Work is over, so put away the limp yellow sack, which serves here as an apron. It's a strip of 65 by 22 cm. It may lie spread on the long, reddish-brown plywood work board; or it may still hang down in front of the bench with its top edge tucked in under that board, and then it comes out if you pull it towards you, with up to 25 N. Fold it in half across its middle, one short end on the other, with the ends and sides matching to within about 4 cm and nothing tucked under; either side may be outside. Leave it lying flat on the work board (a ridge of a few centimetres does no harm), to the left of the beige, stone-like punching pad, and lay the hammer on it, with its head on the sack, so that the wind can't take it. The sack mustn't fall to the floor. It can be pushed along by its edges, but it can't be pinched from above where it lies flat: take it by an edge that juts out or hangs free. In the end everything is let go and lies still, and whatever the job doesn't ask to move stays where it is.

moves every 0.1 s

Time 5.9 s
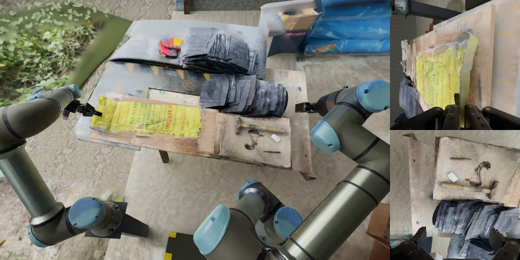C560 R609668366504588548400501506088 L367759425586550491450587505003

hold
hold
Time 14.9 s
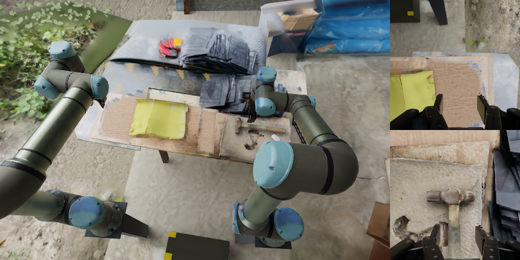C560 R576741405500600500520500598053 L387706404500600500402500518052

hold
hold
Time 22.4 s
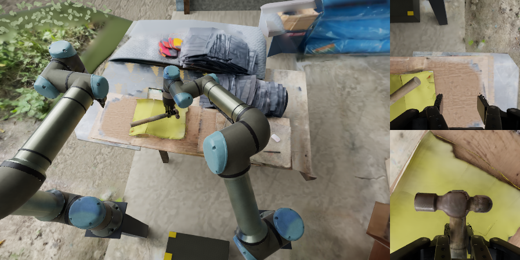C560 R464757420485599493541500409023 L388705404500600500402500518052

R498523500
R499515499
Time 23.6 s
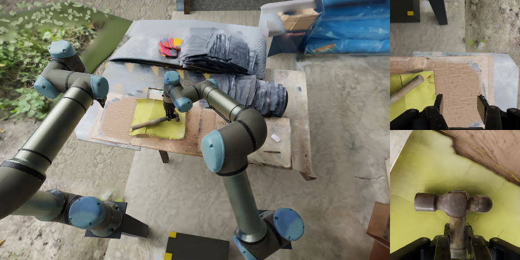C560 R464764420485599493541500409023 L388705404500600500402500518052

hold
hold
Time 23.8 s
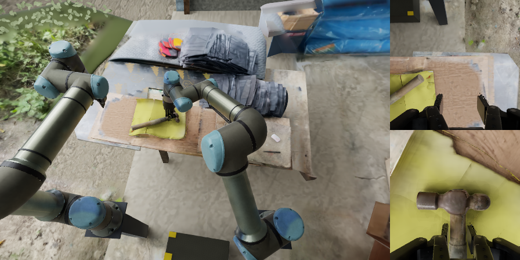C560 R464764420485599493541500409033 L388705404500600500402500518052

R500501499500500500494
R500501499500500500487
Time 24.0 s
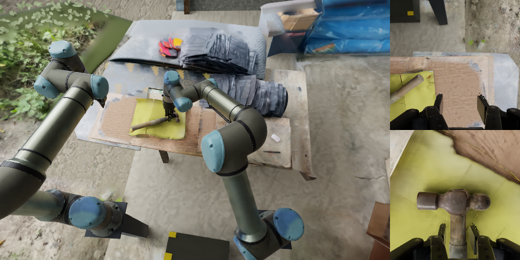C560 R464764420485599493541500409030 L388705404500600500402500518052

R500501499500500500487
R500500500
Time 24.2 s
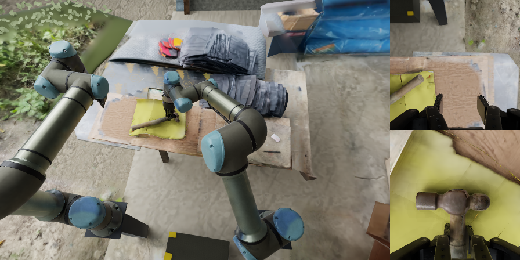C560 R464764420485599493541500409024 L388705404500600500402500518052

hold
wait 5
R500500500500500500523
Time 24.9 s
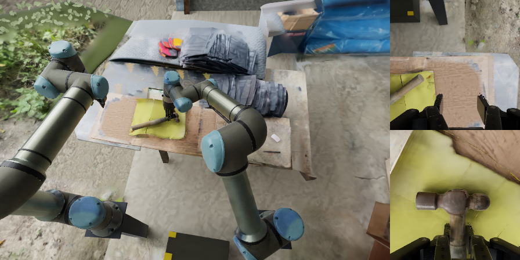C560 R464764420485599493541500409024 L388705404500600500402500518052

R500500500500500500523
R500500500500500500522
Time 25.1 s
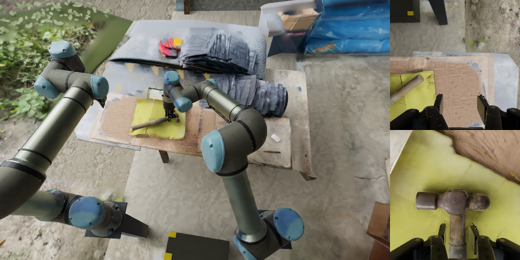C560 R464764420485599493541500409036 L388705404500600500402500518052

R500500500500500500510
hold
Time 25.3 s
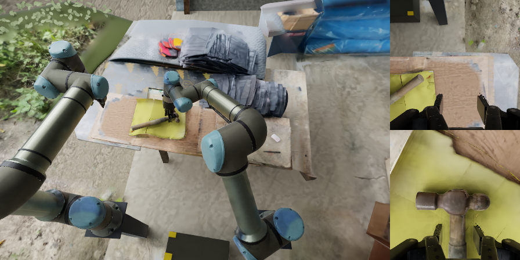C560 R464764420485599493541500409047 L388705404500600500402500518052

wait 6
R503482501
R506465502
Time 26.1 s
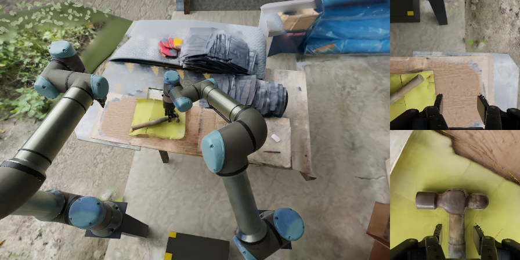C560 R464761420485599493541500409047 L388705404500600500402500518052

R509450503
R510449504
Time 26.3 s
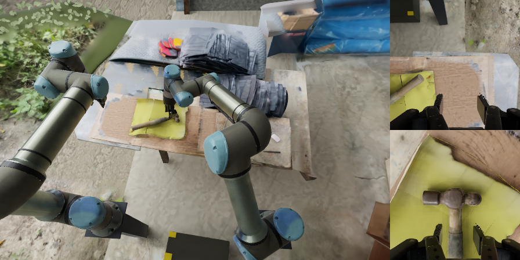C560 R466752420485599493541500409047 L388705404500600500402500518052

R522457493
R534466484
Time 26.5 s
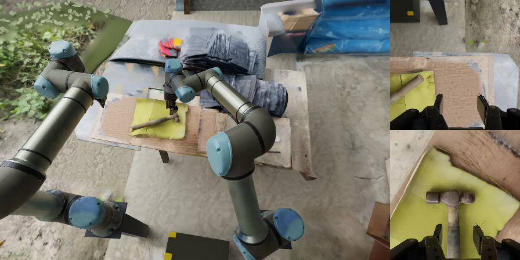C560 R470745419485599493541500409047 L388705404500600500402500518052

R550479469
R556485464
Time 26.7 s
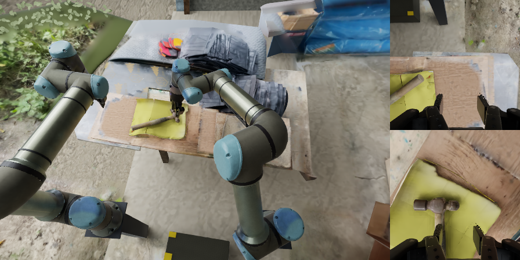C560 R479741413485599493541500409047 L388705404500600500402500518052

R561489459
R561489460
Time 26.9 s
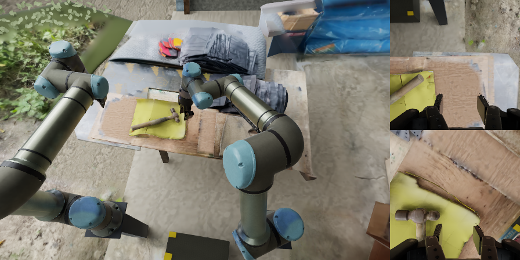C560 R490739406485599493541500409047 L388705404500600500402500518052

R560489461
R561489460
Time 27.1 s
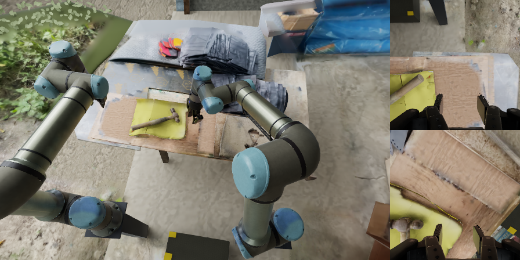C560 R498738401485599493541500409047 L388705404500600500402500518052

R561489460
R561489459
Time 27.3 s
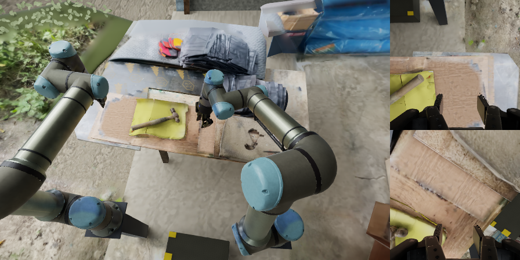C560 R509736393485599493541500409047 L388705404500600500402500518052

R561489460
R561490459
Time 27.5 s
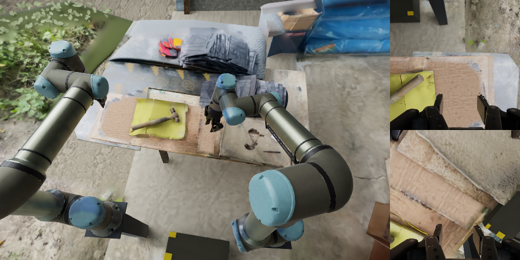C560 R523734384485599493541500409047 L388705404500600500402500518052

R539493474
R517497488
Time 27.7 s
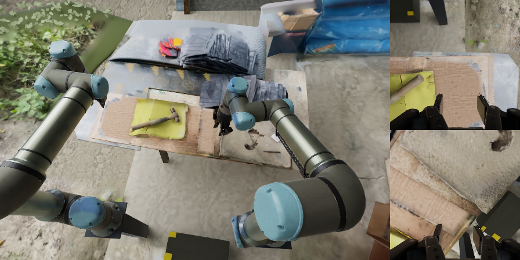C560 R530732380485599493541500409047 L388705404500600500402500518052

R500500500
hold
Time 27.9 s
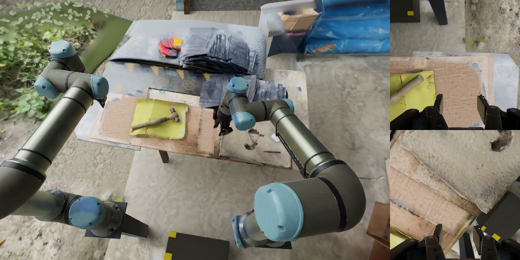C560 R530732380485599493541500409047 L388705404500600500402500518052

hold
hold
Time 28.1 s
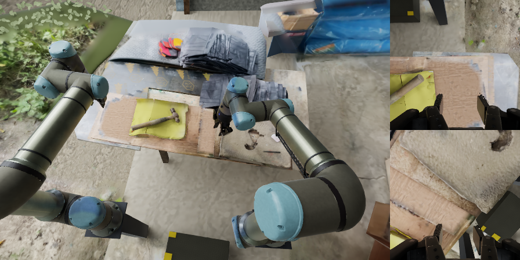C560 R530732380485599493541500409047 L388705404500600500402500518052

hold
hold
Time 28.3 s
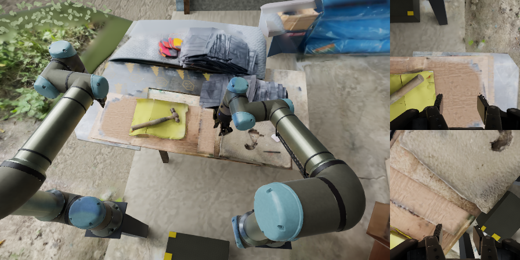C560 R530732380485599493541500409047 L388705404500600500402500518052

hold
hold
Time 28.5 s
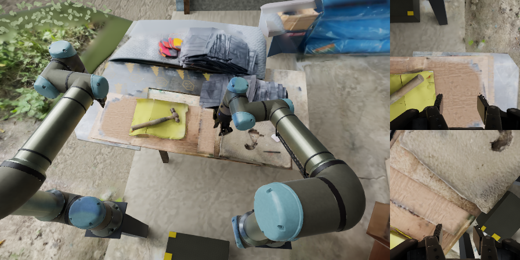C560 R530732380485599493541500409047 L388705404500600500402500518052

hold
hold
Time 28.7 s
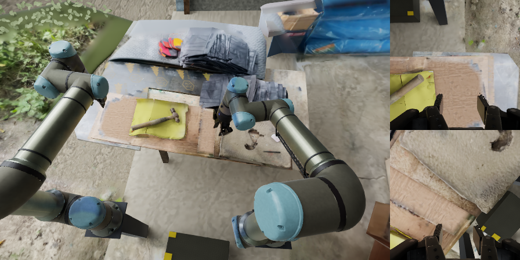C560 R530732380485599493541500409047 L388705404500600500402500518052

hold
hold
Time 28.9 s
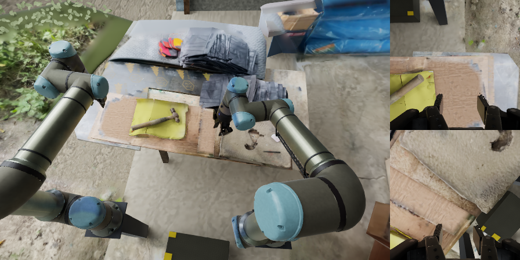C560 R530732380485599493541500409047 L388705404500600500402500518052

done
